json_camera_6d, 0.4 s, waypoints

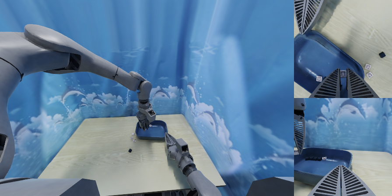R 141 264 610, -22 -25 94, 97 -13 19, 0. L -13 224 624, 2 86 50, -82 30 -48, 17. Base. Camera 602, -1 -86 -51
{"right": {"position": [0.141, 0.264, 0.610], "rotation": [-0.069, -0.960, -0.273, 0.973, -0.125, 0.193], "gripper": 0.000}, "left": {"position": [-0.013, 0.224, 0.624], "rotation": [0.567, 0.403, -0.718, -0.823, 0.300, -0.481], "gripper": 0.017}, "base": [0.000, 0.000, 0.000]}

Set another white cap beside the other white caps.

{"right": {"position": [0.141, 0.264, 0.610], "rotation": [-0.069, -0.959, -0.273, 0.973, -0.125, 0.192], "gripper": 0.000}, "left": {"position": [-0.067, 0.268, 0.572], "rotation": [0.363, 0.460, -0.810, -0.932, 0.195, -0.306], "gripper": 0.014}, "base": [0.000, 0.000, 0.001]}
